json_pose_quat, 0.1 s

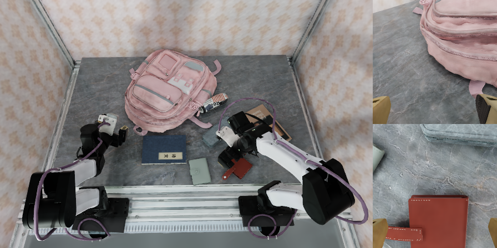R 193 -192 60, 16 17 -97, 71 -70 0, 91. L 319 278 86, 87 -17 -46, -27 -95 -16, 75. Camera -176 -11 957, 49 0 -87, -2 -100 -1
{"right": {"position": [0.193, -0.192, 0.060], "rotation": [0.048, -0.916, -0.382, -0.110], "gripper": 0.091}, "left": {"position": [0.319, 0.278, 0.086], "rotation": [0.004, 0.839, -0.156, 0.522], "gripper": 0.075}}

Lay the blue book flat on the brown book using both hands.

{"right": {"position": [0.198, -0.176, 0.088], "rotation": [0.055, -0.934, -0.340, -0.099], "gripper": 0.065}, "left": {"position": [0.306, 0.262, 0.083], "rotation": [0.029, 0.841, -0.265, 0.471], "gripper": 0.067}}
